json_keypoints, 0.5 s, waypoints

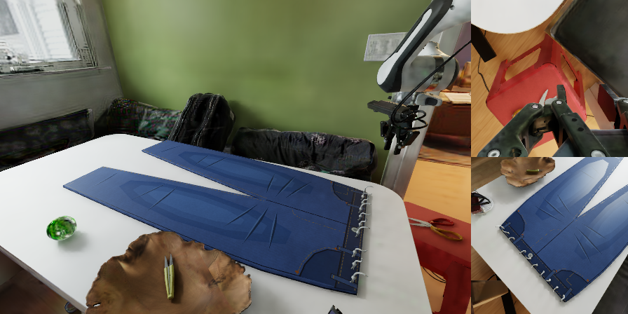R 482 -352 112, 0 -1 -100, 89 -45 0, 40. Camera 240 560 452, 71 -56 -43, -62 -78 -3
{"arm": {"points": [481.9, -351.2, 231.9, 454.7, -338.4, 111.9, 508.4, -365.5, 111.9]}}

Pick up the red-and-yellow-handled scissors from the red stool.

{"arm": {"points": [344.3, -489.7, 196.6, 324.9, -465.7, 76.8, 362.5, -512.9, 76.4]}}
